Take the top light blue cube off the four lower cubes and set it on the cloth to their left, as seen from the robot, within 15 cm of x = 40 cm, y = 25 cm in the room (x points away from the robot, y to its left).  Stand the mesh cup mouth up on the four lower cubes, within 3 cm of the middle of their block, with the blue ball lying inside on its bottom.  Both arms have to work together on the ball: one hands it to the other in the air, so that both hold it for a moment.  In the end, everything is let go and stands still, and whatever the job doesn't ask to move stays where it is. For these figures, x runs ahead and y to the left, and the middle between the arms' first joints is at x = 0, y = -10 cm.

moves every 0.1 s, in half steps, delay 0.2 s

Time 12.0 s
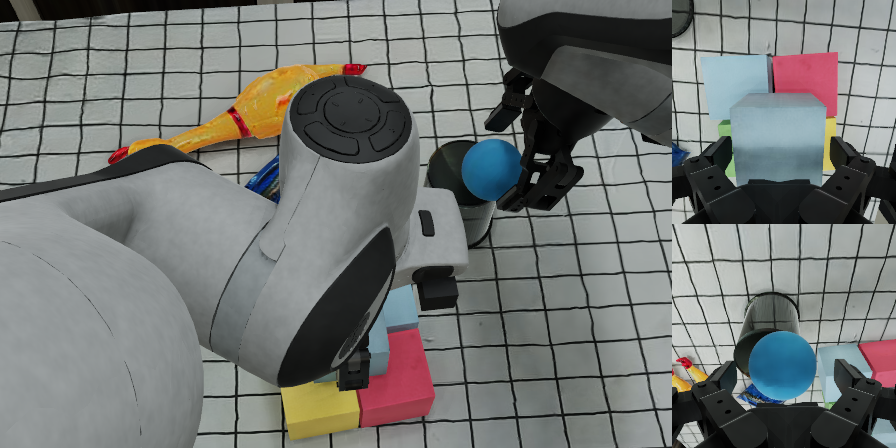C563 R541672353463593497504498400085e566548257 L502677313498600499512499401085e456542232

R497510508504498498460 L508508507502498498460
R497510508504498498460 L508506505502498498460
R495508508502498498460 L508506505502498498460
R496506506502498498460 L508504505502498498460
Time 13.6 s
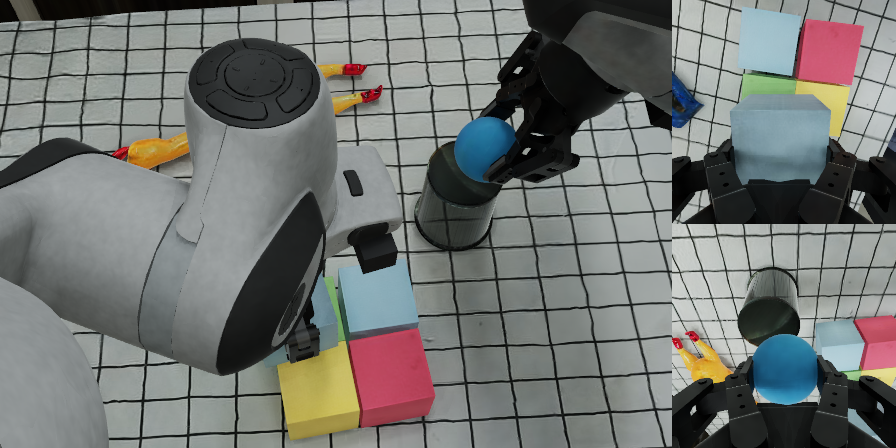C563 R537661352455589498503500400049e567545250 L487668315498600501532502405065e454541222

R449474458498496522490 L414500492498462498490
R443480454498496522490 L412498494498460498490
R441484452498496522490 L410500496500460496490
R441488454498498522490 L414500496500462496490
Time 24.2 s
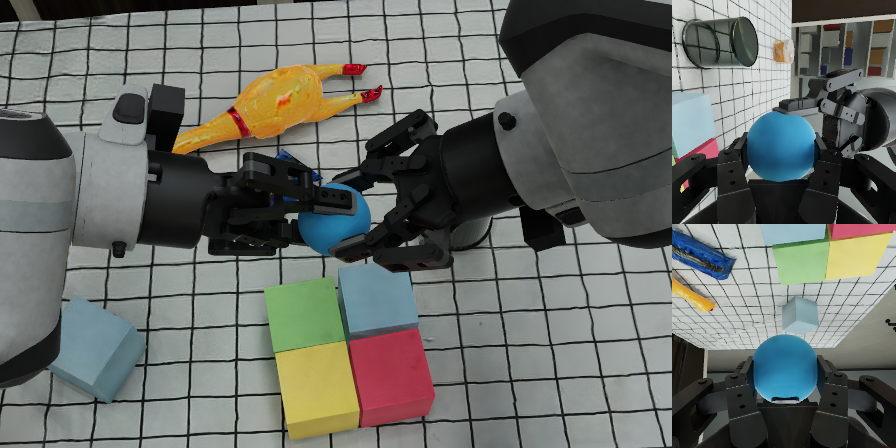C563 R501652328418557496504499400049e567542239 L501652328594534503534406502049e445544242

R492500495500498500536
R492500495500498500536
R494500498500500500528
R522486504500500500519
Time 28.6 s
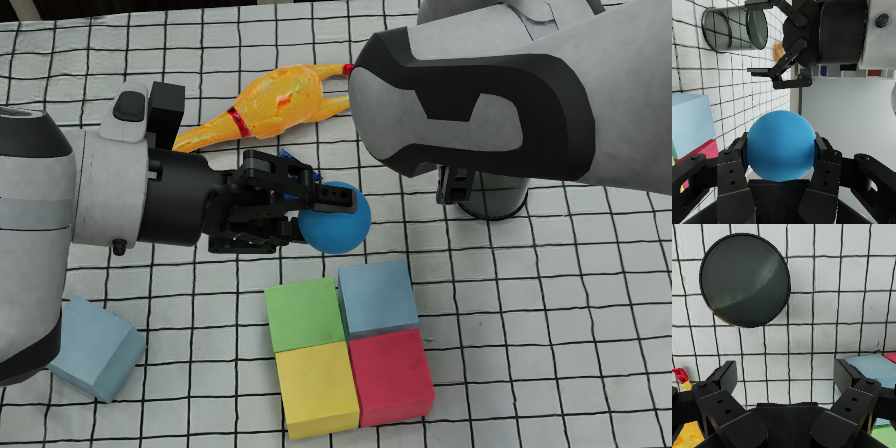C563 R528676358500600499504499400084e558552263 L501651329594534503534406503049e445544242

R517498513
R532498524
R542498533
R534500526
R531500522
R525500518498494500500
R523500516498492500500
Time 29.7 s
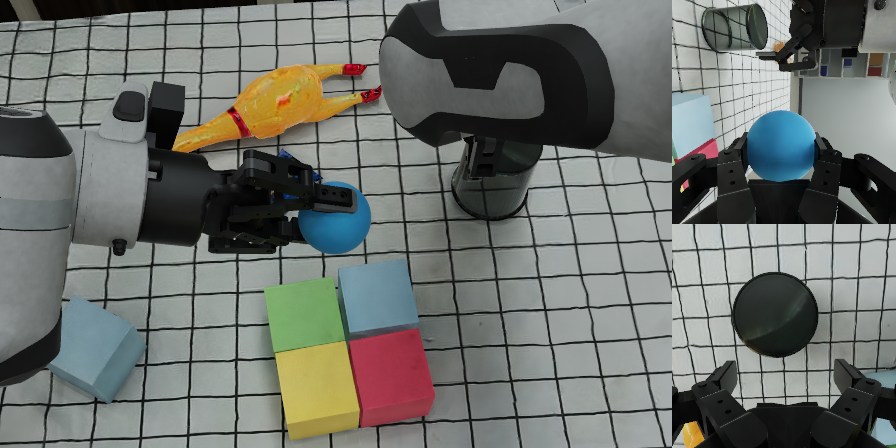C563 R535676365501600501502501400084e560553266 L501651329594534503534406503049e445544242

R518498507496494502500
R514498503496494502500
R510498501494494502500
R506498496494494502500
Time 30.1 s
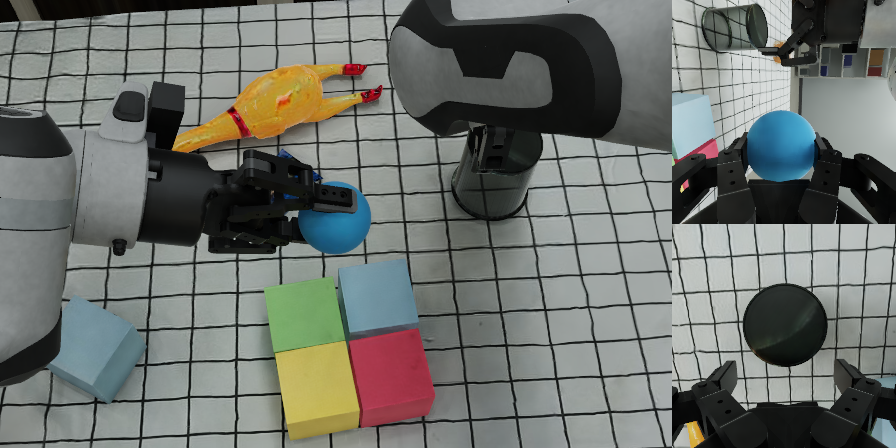C563 R538676367501600502502502400084e560554267 L501651329594534503534406503049e445544242

R504498496496494502500
R502498494496494502500
R502498494496494502500
R502498494496496502500
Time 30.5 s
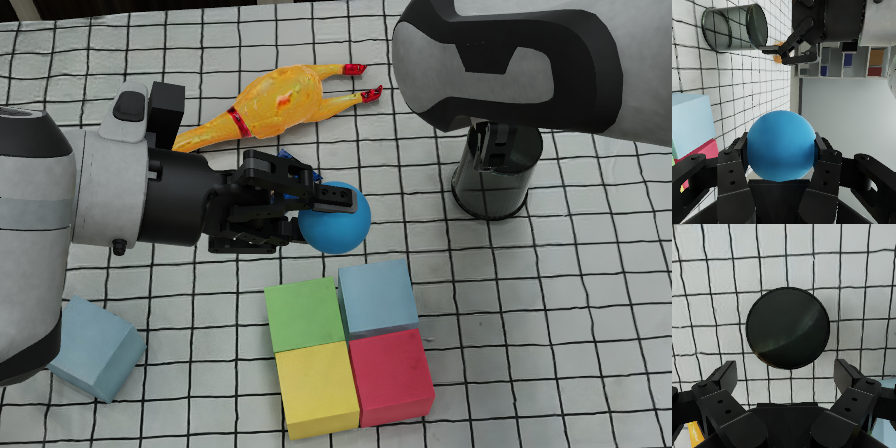C563 R538677368501600501502501400084e560554267 L501651329594534503534406503049e445544242

R500496496
hold
R494498498
R494500498
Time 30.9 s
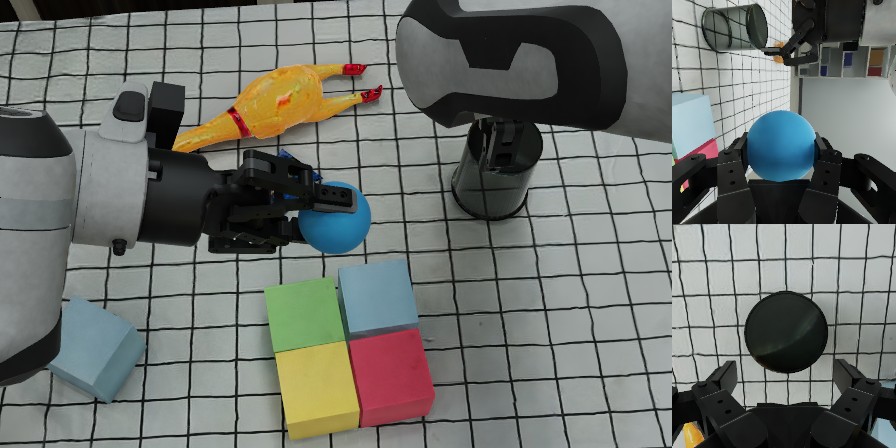C563 R539676367501600500504500400084e560554267 L501651329594534503534406503049e445544242

R496500498
hold
hold
hold
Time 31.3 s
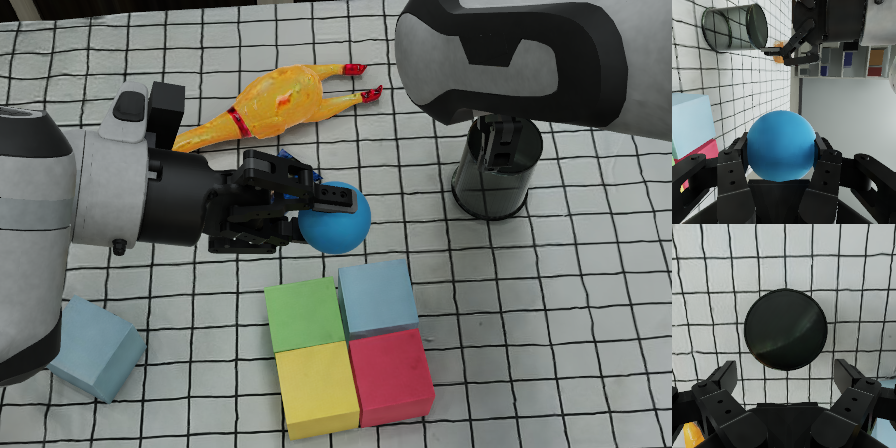C563 R539676367500600499504499400084e560554268 L501651329594534503534406503049e445544242

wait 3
R500518502
R500534506
R502552506
R501564508
R515560513
R529550514
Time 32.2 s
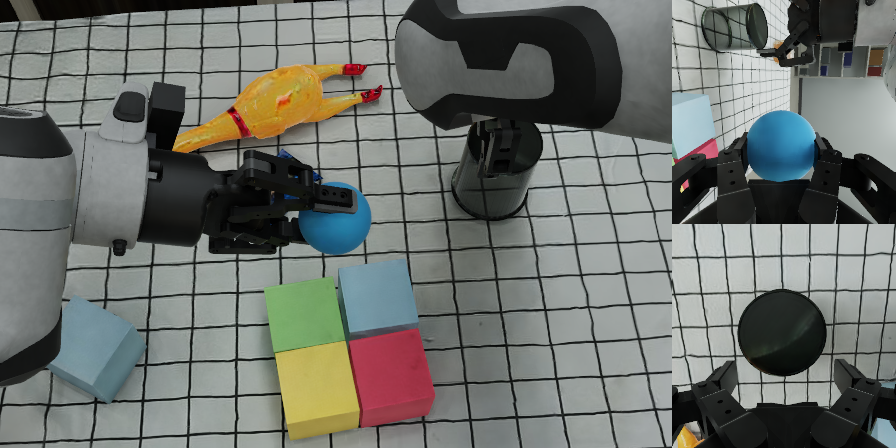C563 R539680366500600498504498400084e560555269 L501651329594534503534406503049e445544242

R541532513
R549516512
R536506507506500500500
R520502503506500500500
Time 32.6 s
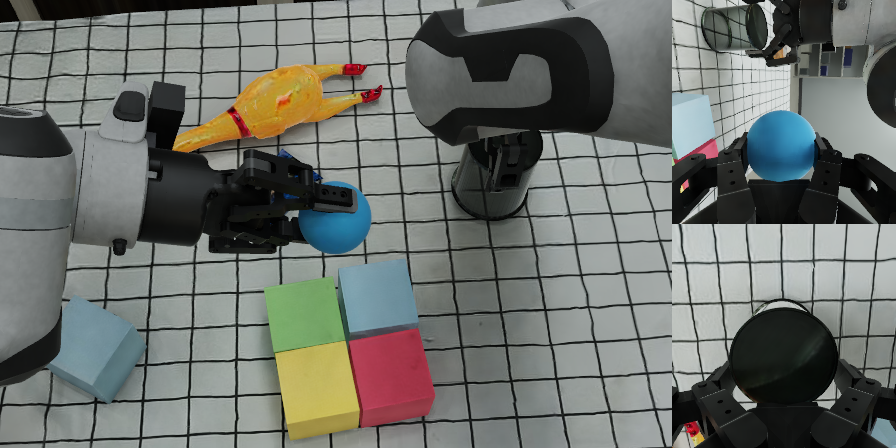C563 R543687367500600497504497400084e561558273 L501651329594534503534406503049e445544242

R506502500506500500500
R500502498506498500500
R498500498506498500460
R498500498506500500460
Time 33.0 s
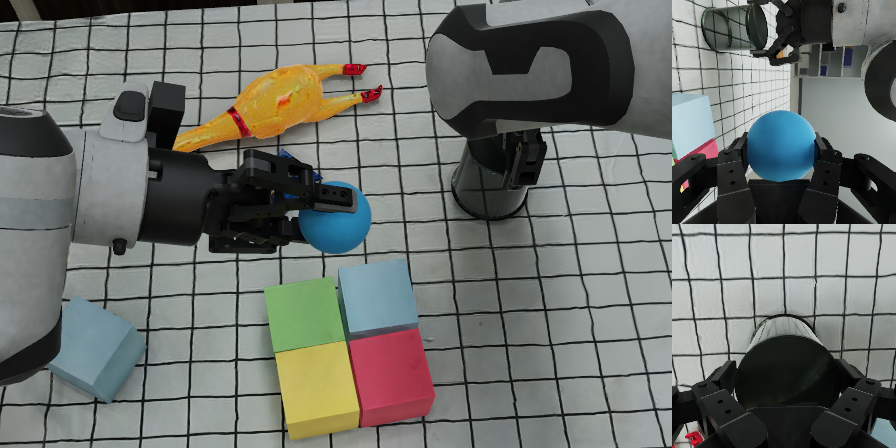C563 R547687367500600497504497400084e562558273 L501651329594534503534406503049e445544242

R498500498504500500460
R500500496504500500460
R498474496502500506460
R498448496501500514460
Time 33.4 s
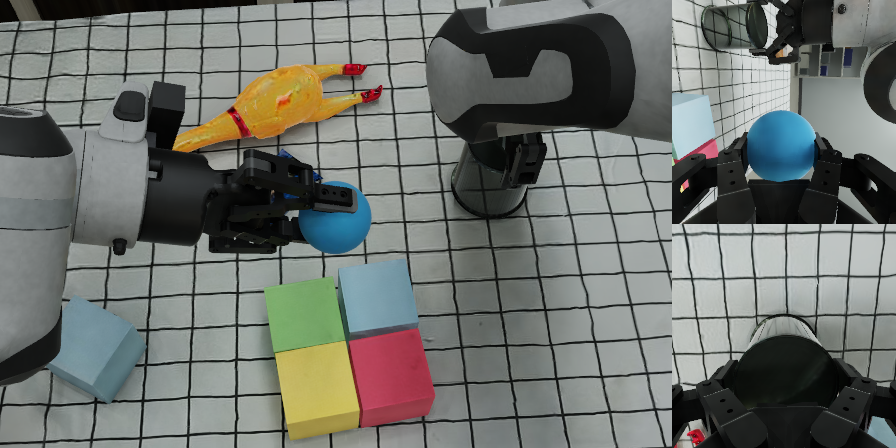C563 R547687368500600498504498400080e562557273 L501651329594534503534406503049e445544242

R498432498500500528490
R502418496499500540490
R507416490496500550490 L502494500
R507418482494498554490 L504488498
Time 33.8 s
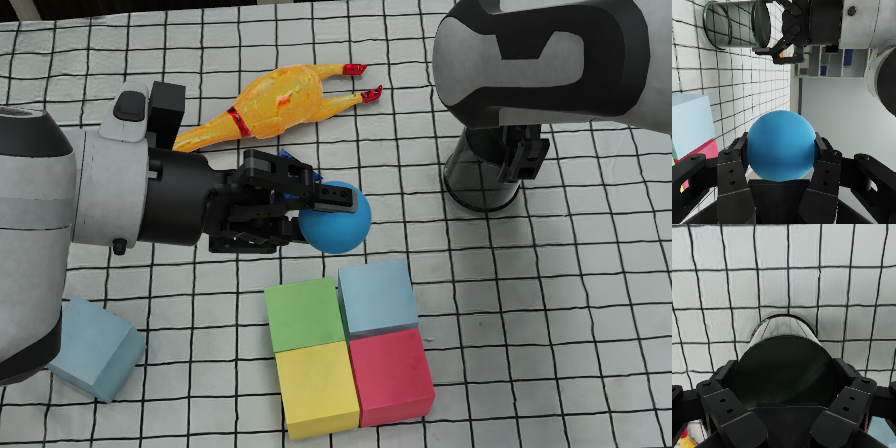C563 R545683368491600500504501400080e564556271 L501651329594534503534406503049e445544242

R502422476494496556490 L508480499
R496424472494494556490 L510474499
R490426467494494556490 L512466497
R489426463494494558490 L516460495
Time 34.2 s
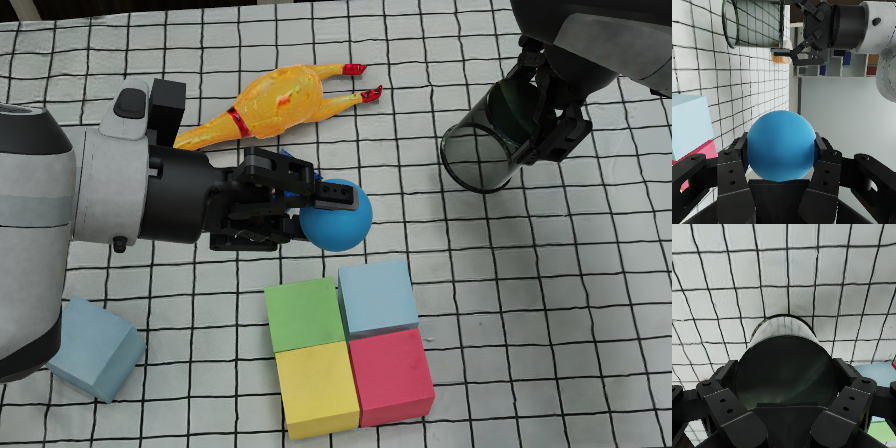C563 R547673368465594500502501400080e570553266 L501650329594534503534406502049e445544242

R489428457496494558490 L519454493
R489432453496494558490 L521452491
R492436447496494558490 L523450490
R490438443496494560490 L523452490
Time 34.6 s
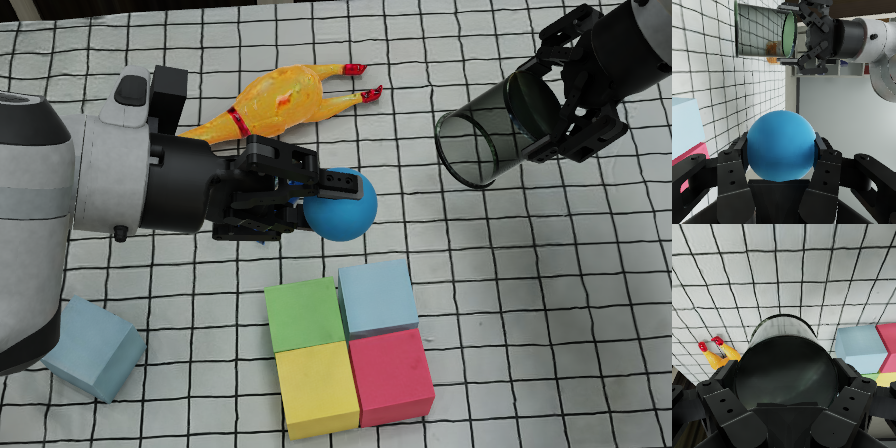C563 R547666363440580499502500400080e575551264 L502647330594533503533406501049e446544240

R490442439498494560490 L523454490
R492446439498496560490 L521458489
R492450437500496560490 L519462489
R494454437500496560490 L517464489
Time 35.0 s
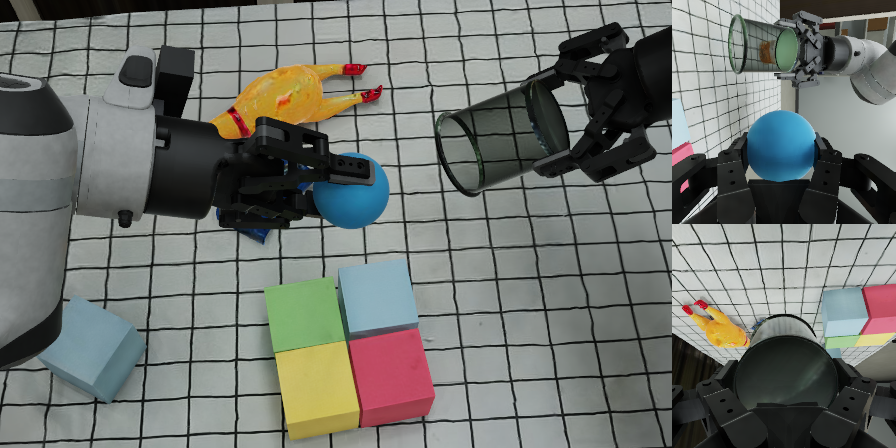C563 R547660356420560497503499400080e579551262 L504641330594533503533406501049e446543236

R494458437500494562490 L517468489
R496460442497494564490 L517470489
R498462444497494564490 L513478491
R502464446499496564490 L511484491
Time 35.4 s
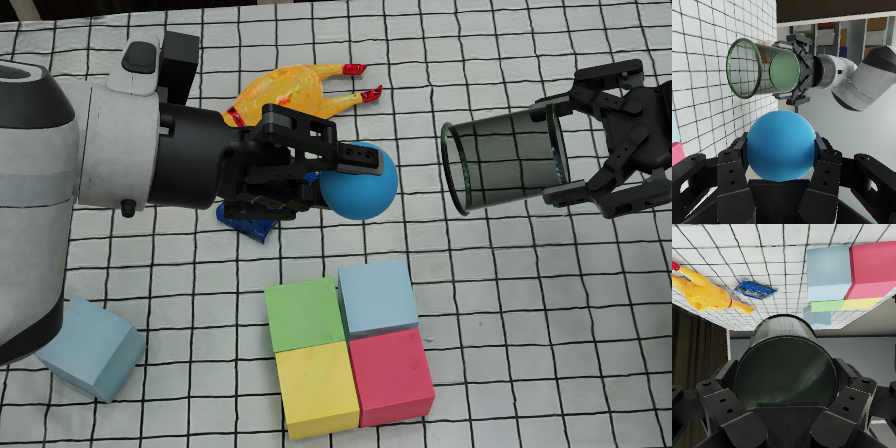C563 R546656346407536497503499400080e584551262 L506637330594533503533406501049e447542233

R500464448499496566490 L509488491
R498460448499496566490 L509490491
R491458453499496564490 L509490491
R489458461500496558490 L509492491
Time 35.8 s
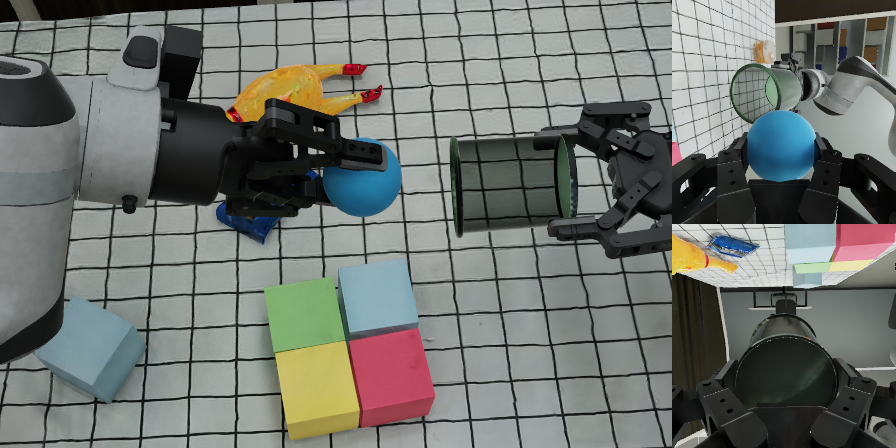C563 R545654338401512497503499400080e589554265 L506636330594533503533406501049e447542232

R488460471500496550490 L505496492
R485462483501496542490 L500500494
R486462493502496534490 L498504496
R488462497502496528490 L498506500
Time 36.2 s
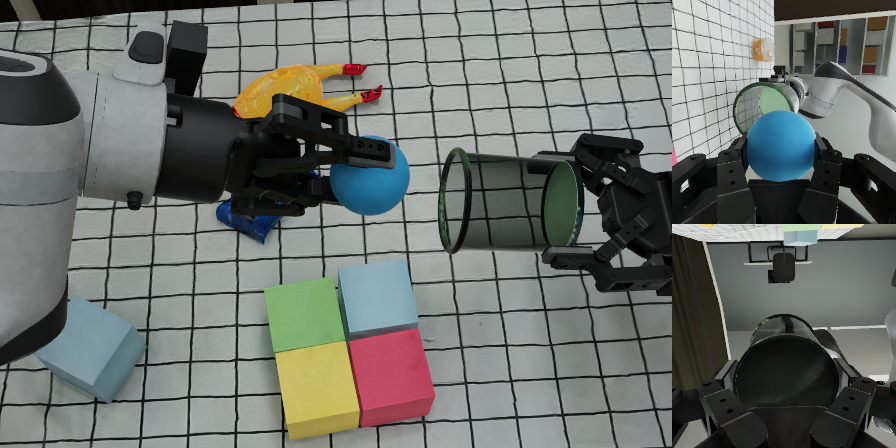C563 R543651331401485497503499400080e594560271 L508634329594533502533406502049e447541231

R490462499502496526490 L498506502
R492464499502496524490 L498504504
R492464499502496524490 L500502504
R496468500500496522490 L502500504
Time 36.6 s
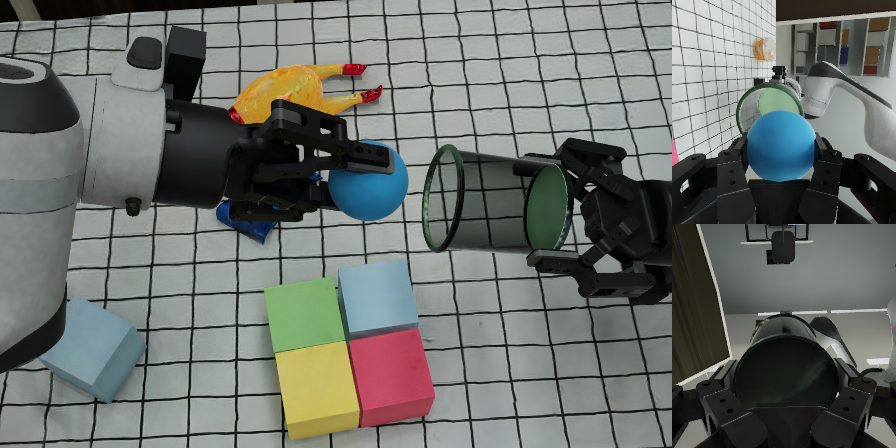C563 R540650330403476497503499400080e595562273 L507634328594534502534406503049e447541230

R500470500501498520490
R506472500501498516490
R508474501503496514490
R510472501503496514490
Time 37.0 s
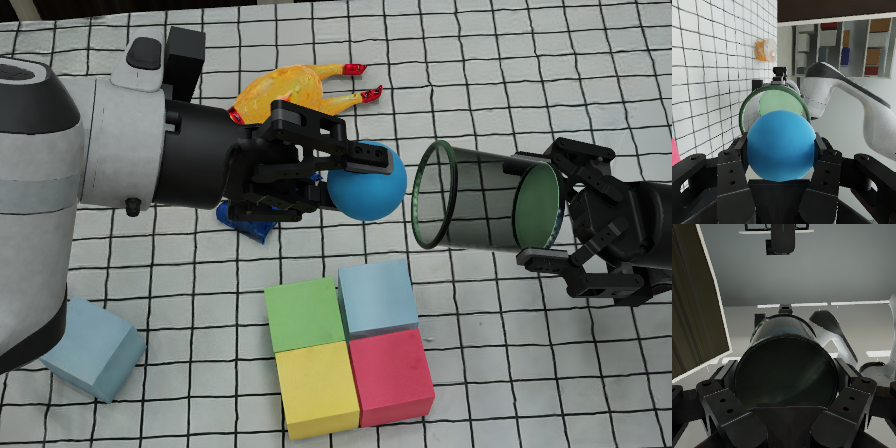C563 R537649330404472497503499400080e595563274 L507635328594535503535406503049e447541229

R510472501503496514490
R510478503501496512490
R508488505501498508490
R506496504
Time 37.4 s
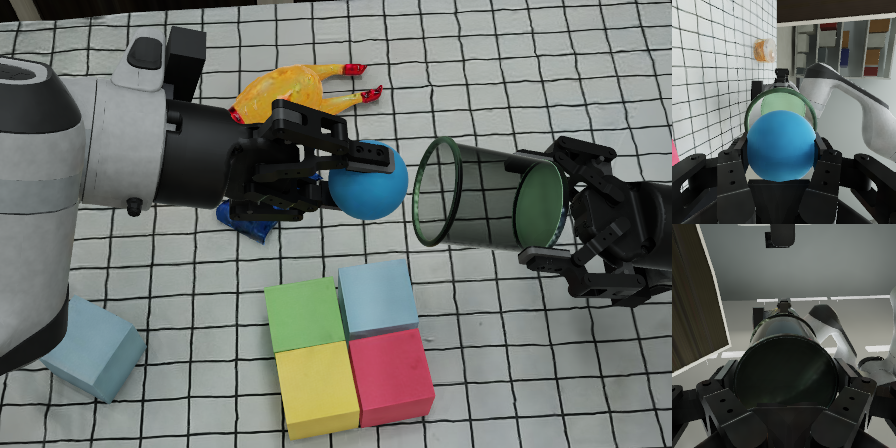C563 R537647329405468497504499400080e596563274 L507635328594534503534406503049e447541229

hold
hold
hold
hold
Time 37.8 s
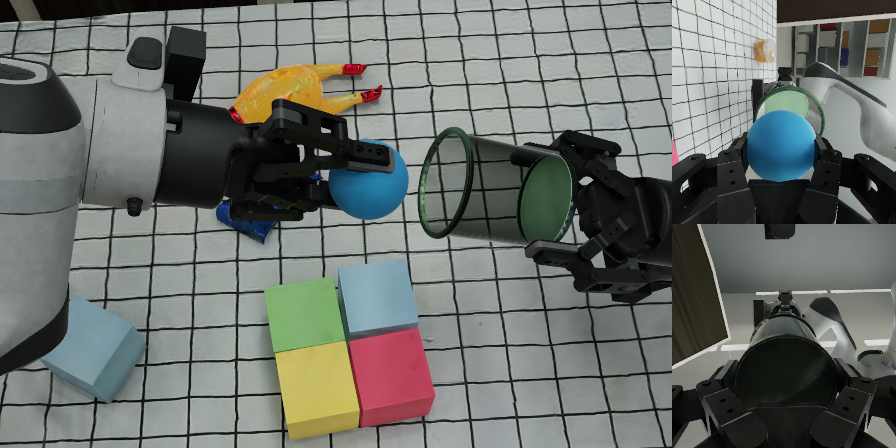C563 R538646330406465497504500400080e597564275 L507634328594534503534406503049e447541229

hold
hold
R498500496
hold
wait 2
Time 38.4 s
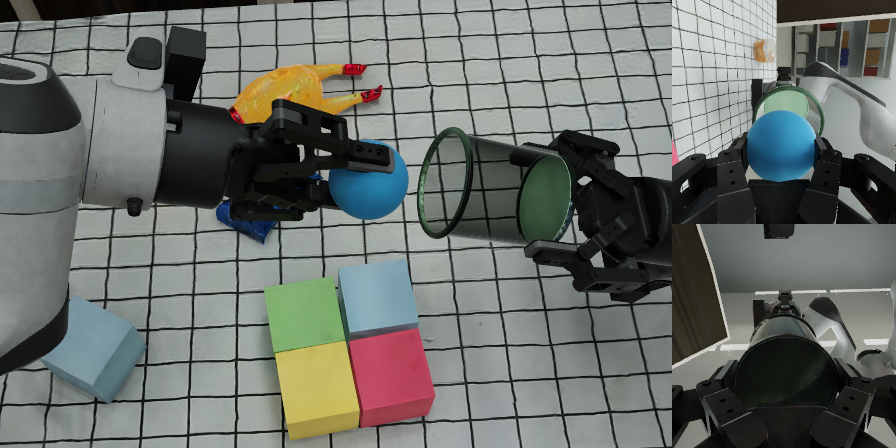C563 R538646330406465496504500400080e597565275 L507634328594534503534406503049e448541229

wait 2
L516502503
L534502502
L550508504
L558512502
L552516504
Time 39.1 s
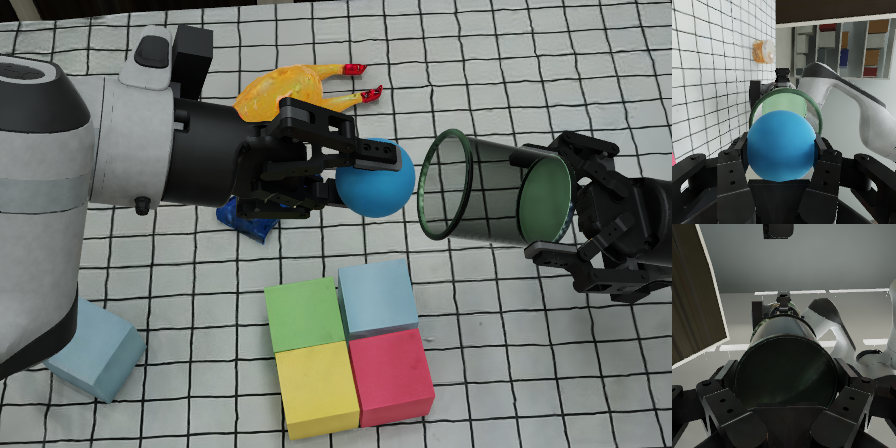C563 R538646330406465496504500400080e597565275 L510634329594534504534406502049e448541230

L544518505
L526516508
L511514509
L503510508500500500519
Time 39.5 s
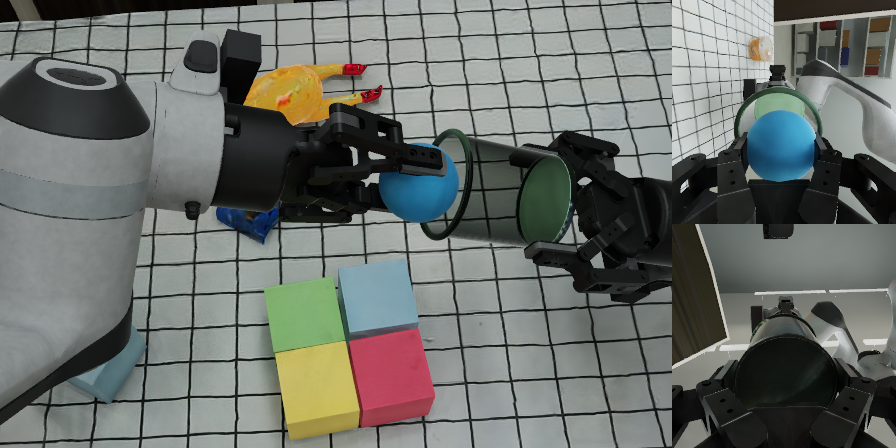C563 R538646330406465496504500400080e597565275 L518635328594535503534406502049e449541230

L499508508500500500519
L501506508500500500519
L504506506500502500513
L496524506
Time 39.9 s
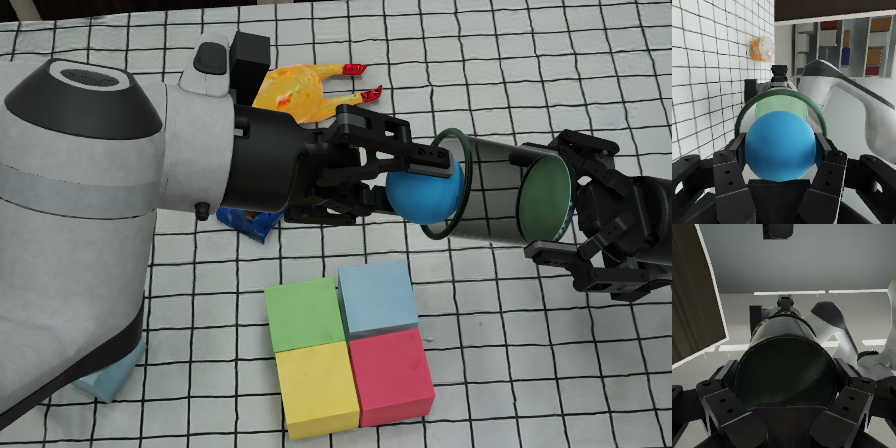C563 R538646330406465496505500400080e597565275 L519636328594535503535406502060e450542231

L488542503
L488540503
L490544503498500500467
L494540506498500498467
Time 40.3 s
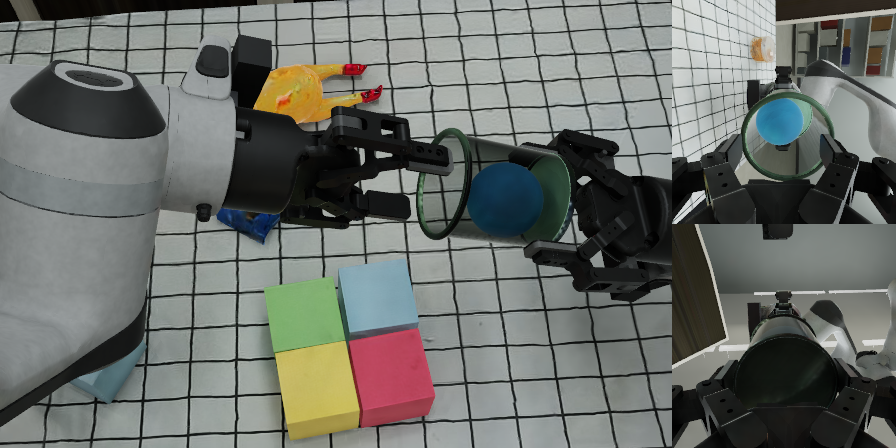C563 R538646330406465496505500400080e597564275 L519639329594535503535406501068e450542233

L496536506498498498470
L498532506500498498479
L496522506500500498489
L502516504
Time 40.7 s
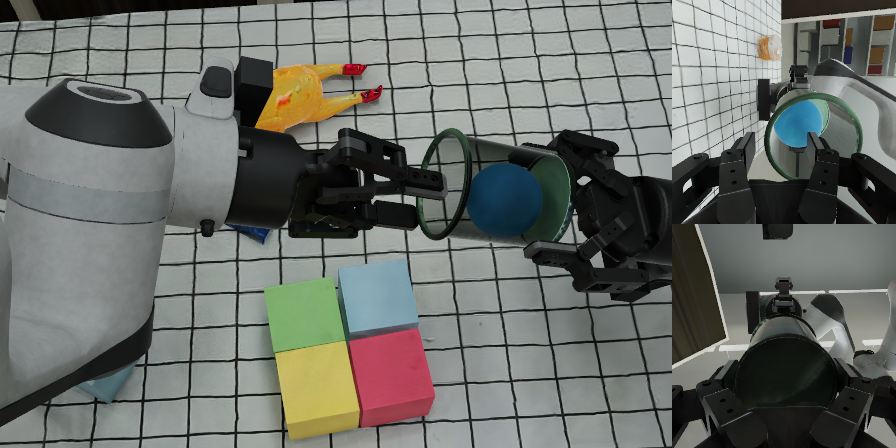C563 R538646330406465496505500400080e597564275 L518645329594535503535406502041e450543238

L508510505
L514508505
L518508503
L518508501
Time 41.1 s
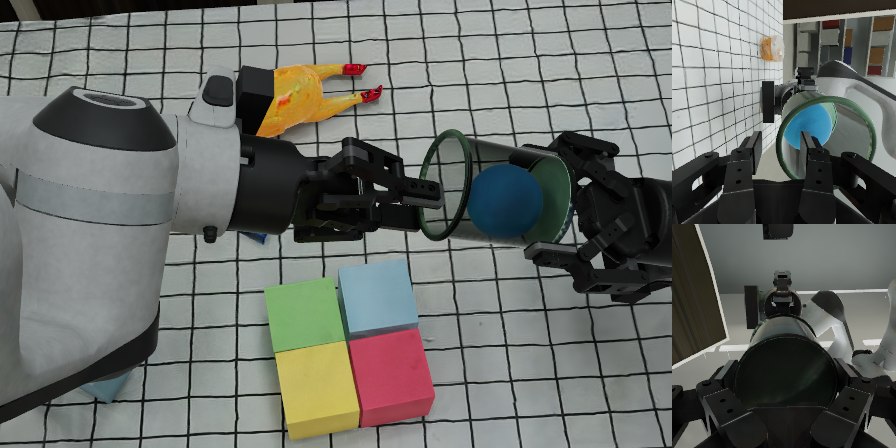C563 R538646329406465496504500400080e597564275 L519647329594534503534406502035e450544240

L512508501
L506506500
L502504502500500500465
L500502502500500500465
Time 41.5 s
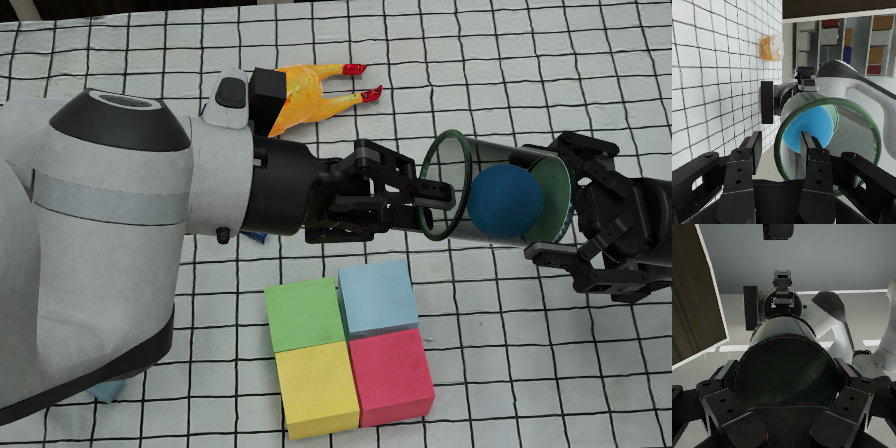C563 R538646329406465496504500400080e597564275 L521648329594534503534406502035e450544241

L500502502500500500468
L500502502500500500478
L500502502500500500487
L500498500500500500494
